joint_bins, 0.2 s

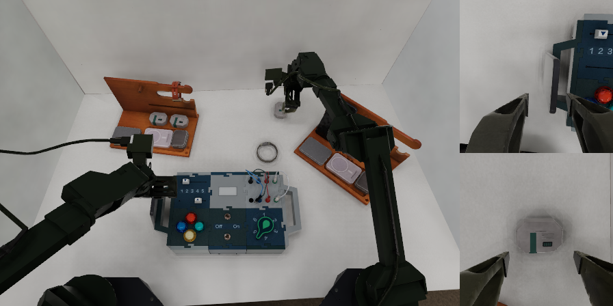R joints 10 59 -49 5 69 -73, 600 -195 64, 12 11 -99, 98 -17 10, 68. L joints -30 -17 46 15 55 -42, 236 206 207, 21 15 -96, 2 -99 -15, 37. Camera -3 -1 871, 46 0 -89, -3 -100 -2

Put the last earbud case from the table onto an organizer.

128 130 127 128 127 128 255 123 128 130 130 127 126 137
